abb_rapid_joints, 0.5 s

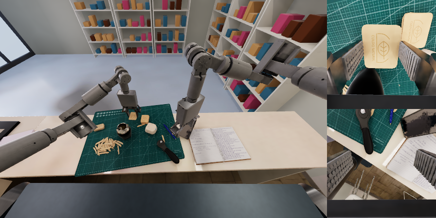R joints -13 81 38 -103 80 109 61, 334 -93 217, -1 1 -100, 62 -78 -1, 81. L joints 27 93 -61 -71 -44 112 -54, 536 206 82, -1 0 -100, -4 -100 0, 51. Torso joints 343. Base. Head 0 48. Camera 59 2 671, 67 0 -74, 0 -100 1
T_ROB_R: MoveAbsJ [-13.0,80.6,38.3,-103.3,80.5,108.6,60.6], vmax, fine, tool0;
T_ROB_R: g_MoveTo 80.6;
T_ROB_L: MoveAbsJ [26.8,93.4,-61.3,-70.6,-43.8,112.0,-54.1], vmax, fine, tool0;
T_ROB_L: g_MoveTo 50.7;
Set_torso [343.4];
Set_base [0.0,0.0,0.0];
Set_head [0.0,48.0];

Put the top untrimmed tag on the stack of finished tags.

T_ROB_L: MoveAbsJ [27.4,92.6,-61.7,-71.5,-44.1,112.3,-53.7], vmax, fine, tool0;
T_ROB_L: g_MoveTo 48.4;
Set_base [-0.3,0.0,0.0];
